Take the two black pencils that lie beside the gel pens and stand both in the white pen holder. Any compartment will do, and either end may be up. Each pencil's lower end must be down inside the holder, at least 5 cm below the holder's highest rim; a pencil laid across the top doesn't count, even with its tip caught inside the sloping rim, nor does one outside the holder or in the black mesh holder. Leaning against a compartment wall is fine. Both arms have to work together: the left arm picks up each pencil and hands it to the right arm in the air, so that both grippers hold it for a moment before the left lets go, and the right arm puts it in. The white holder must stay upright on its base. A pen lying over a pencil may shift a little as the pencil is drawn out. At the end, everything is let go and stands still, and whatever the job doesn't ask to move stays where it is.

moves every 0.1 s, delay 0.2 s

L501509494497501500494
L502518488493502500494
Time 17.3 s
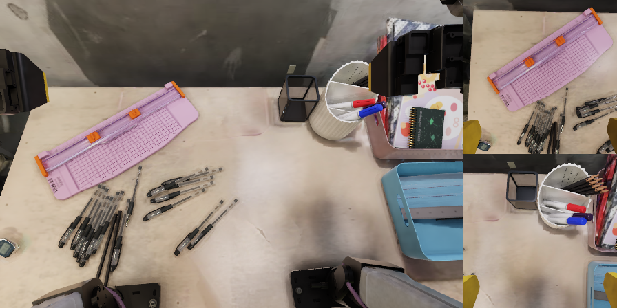C568 R560564306494588547600502509094 L427565296496588547599499510094

L504529480490503500485
L506532475488504501488
L506531472488504502494
L505531472488504502487
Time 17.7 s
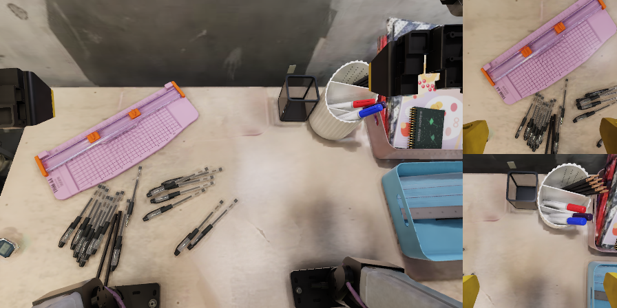C568 R560564306494588547600502509094 L427572293498592540600498509080

L506533471487504502487
L505533471487504502493
L505533471487505502488
L505533471487505502488
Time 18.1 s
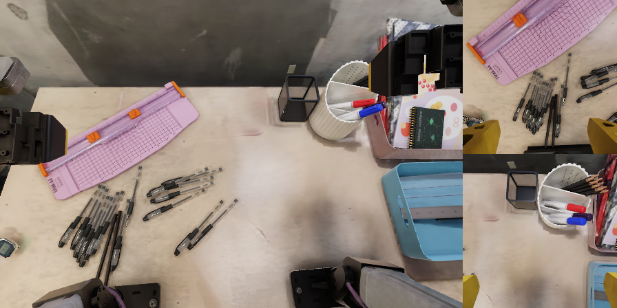C568 R560564306494588547600502509094 L430586284499597524600500505065

L505532472487505501494
L505532473487505501488
L504532474487504502488
L504532474488504502493
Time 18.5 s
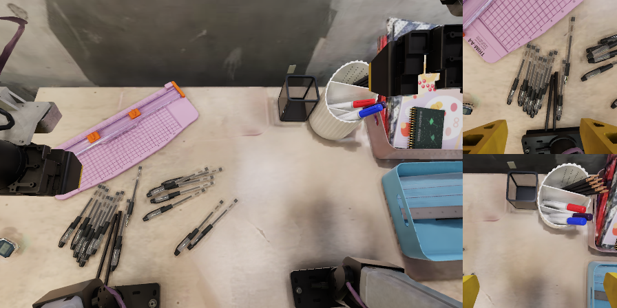C568 R560564306494588547600502509094 L431596276500599511600500502051

L504532474488504502487
L503533474488504502488
L503532475488505502494
L503532475488505502489
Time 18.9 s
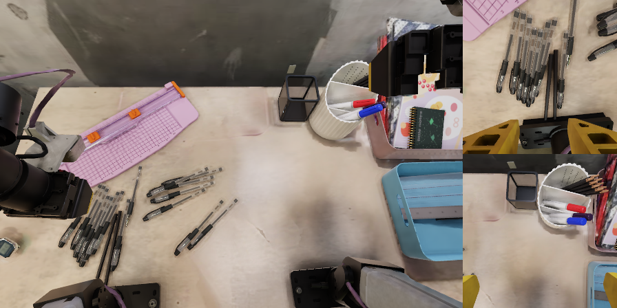C568 R560564306494588547600502509094 L433608268500600496600500498033

L503533475488504501489
L502531476488504501494
L501532475489503501494
L501530476492503501494
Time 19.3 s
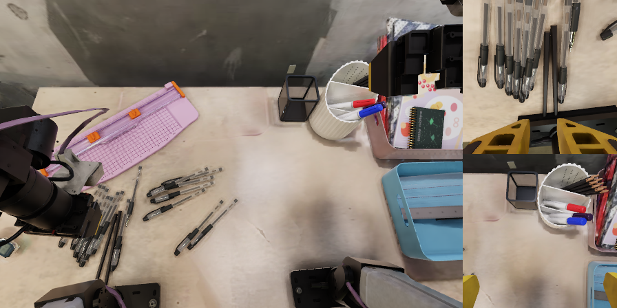C568 R560564306494588547600502509094 L435619260499599484600500494020

L500525479494503501500
L499520483496503501500
L498516487498502501500
L498514487
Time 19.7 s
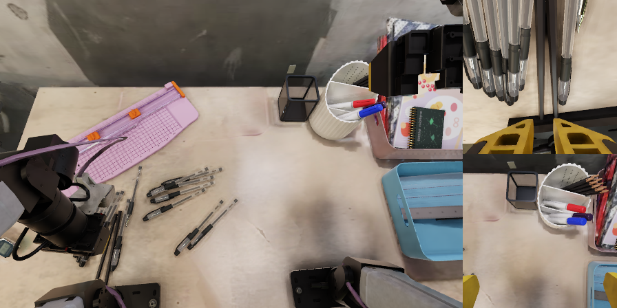C568 R560564306494588547600502509094 L435629252499597475600499492015

L498511487
L498508489
L497507490
L498506490
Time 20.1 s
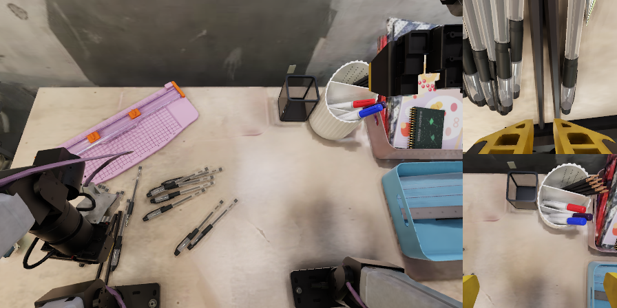C568 R560564306494588547600502509094 L435634249498597474600500491015

L498506490
L498505489
L499504490
L499502491
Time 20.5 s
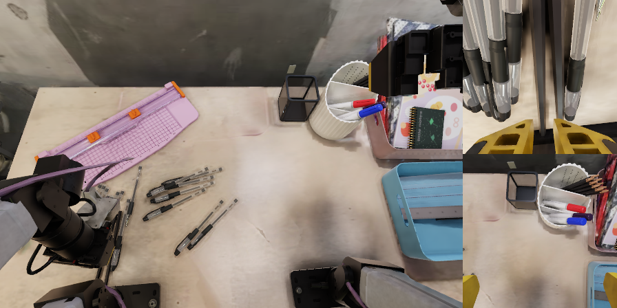C568 R560564306494588547600502509094 L435637247498597475600500491014

L499500493
L499499494
L499499493
L500498493
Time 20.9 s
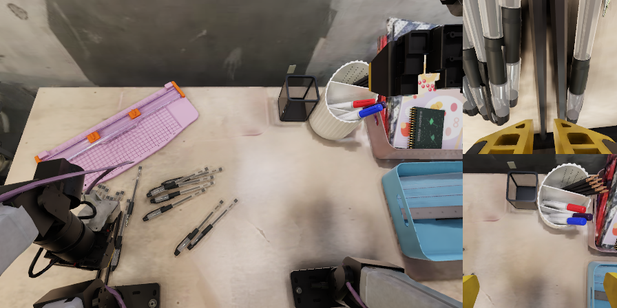C568 R560564306494588547600502509094 L435637247498597475600500490014

L500498493
L501498493
L501499494
L501499495
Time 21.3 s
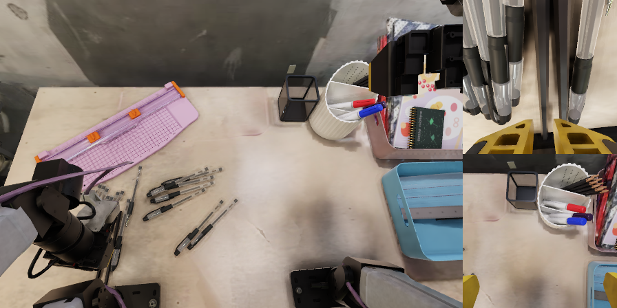C568 R560564306494588547600502509094 L434637247497597475600500490014

L501500497
hold
hold
hold
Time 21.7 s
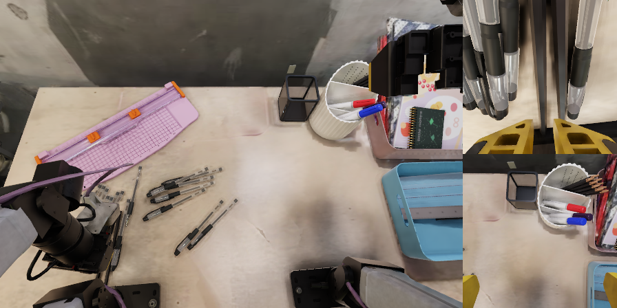C568 R560564306494588547600502509094 L435637245497596474599500490014

hold
L499502499
L498504497
L497507495
L497510496
L497512499
L497513503504502501500
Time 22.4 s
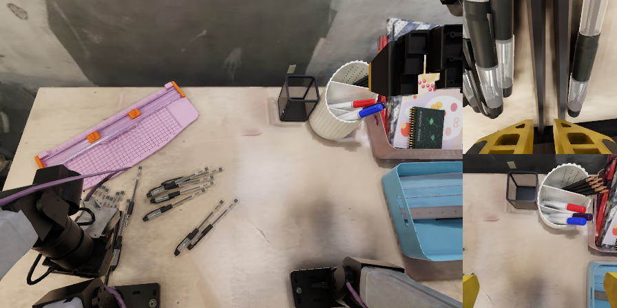C568 R560564306494588547600502509094 L435639242499596470600499491014

L497512505504501501500
L497511507504501501500
L497508507504501501495
L498506507503501501495
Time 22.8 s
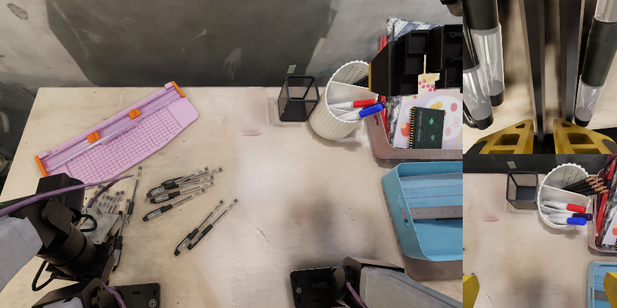C568 R560564306494588547600502509094 L434641241498596470600499490014

L498505507503500500500
L499505507503500500500
L499505507504500500490
L499505508504500500490
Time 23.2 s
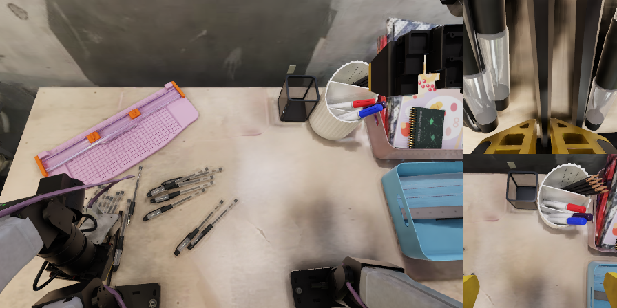C568 R560564306494588547600502509094 L434642241497596471599500490010

L500505507503500499495
L500505507503500499495
L499504508504500500495
L499504508504499500495
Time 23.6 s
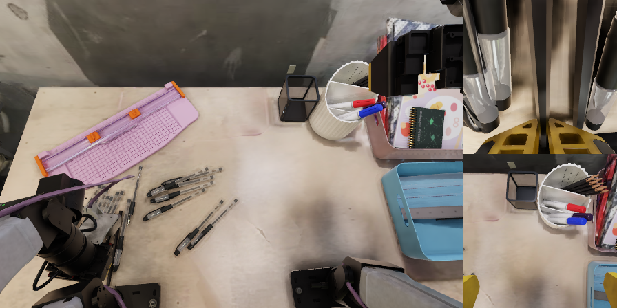C568 R560564306494588547600502509094 L434642241497596471599500489006

L499504508504499500495
L499501510506499500495
L500498513509500500495
L501494520513500499495
L502489527516500498495
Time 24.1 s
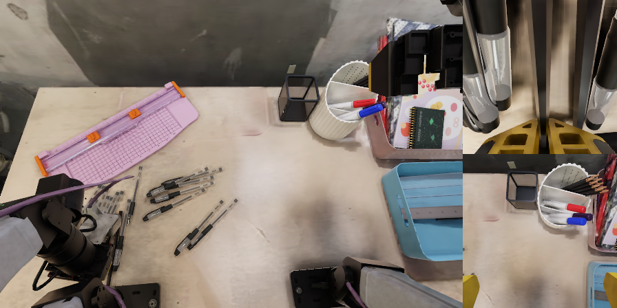C568 R560564306494588547600502509094 L434642241497596471599500489006

L504486536516500497495
L507484544516500497495
L515479545516501496495
L524475542517501495495
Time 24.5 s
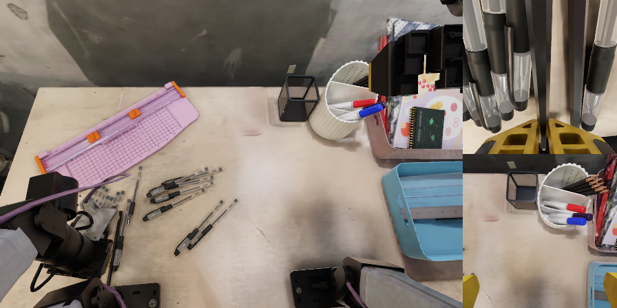C568 R560564306494588547600502509094 L434640246497598482599501489006

L530471537517500494495
L533469534517499493495
L534468531515498492495
L535468530514498492495
